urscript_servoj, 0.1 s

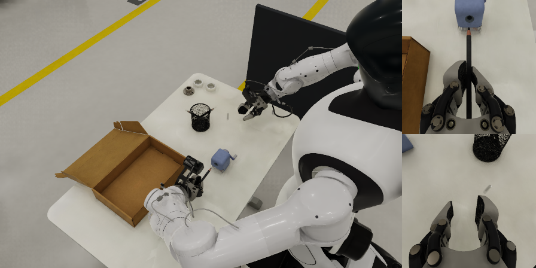R joints -36 -17 -2 -95 -34 -19 -2, 428 -263 65, 47 64 -61, 81 -59 1, 39. L joints 16 -41 25 -78 51 -42 24, 401 130 64, -4 -83 -56, -100 5 0, 7. Camera 47 666 1126, 35 -54 -77, -84 -54 0
servoj([-0.6370, -0.2964, -0.0403, -1.6615, -0.5883, -0.3236, -0.0269]) # right
rq_move(176) # right
servoj([0.2836, -0.7223, 0.4402, -1.3531, 0.8882, -0.7278, 0.4152]) # left
rq_move(240) # left

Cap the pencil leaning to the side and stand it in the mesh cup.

servoj([-0.6467, -0.2795, -0.0365, -1.6403, -0.5625, -0.3164, -0.0589]) # right
rq_move(179) # right
rq_move(255) # left
